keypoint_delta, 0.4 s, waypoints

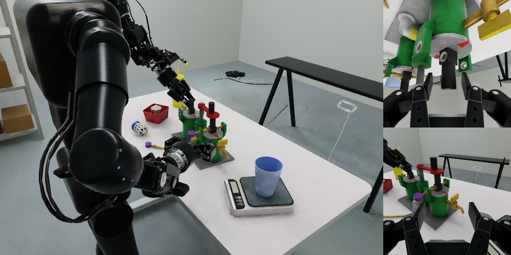R 27 459 762, 42 17 89, 90 0 -43, 70. L -4 483 1111, 68 70 -24, 34 0 94, 48. Camera 652, 0 48 88, 100 0 0

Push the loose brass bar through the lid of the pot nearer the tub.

R519509452512501500514500486 L460474493494513513472516483
